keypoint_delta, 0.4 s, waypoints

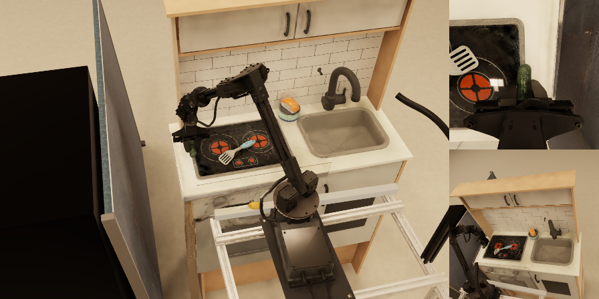R -87 940 899, 0 100 2, -98 0 -19, 18. Camera 980, 0 73 69, 100 0 0

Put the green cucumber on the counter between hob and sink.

R656490508485500493520501503
